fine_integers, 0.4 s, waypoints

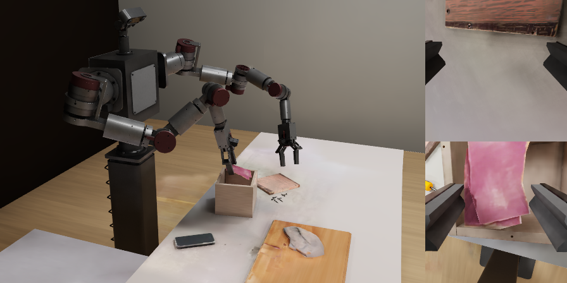R 419 -21 167, 18 24 -95, 14 -97 -21, 57. L 589 327 59, 21 -42 -88, -75 51 -42, 82. Camera 933 -1681 912, -32 88 -34, 94 34 0
41904,-2064,16668,-28917,-1757,-2913,5688,58865,32669,5896,13555,-27275,7668,8160

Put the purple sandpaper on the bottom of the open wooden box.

42064,-2184,11056,-29373,-1936,-2206,1644,58865,32647,5899,13555,-27267,7675,8255
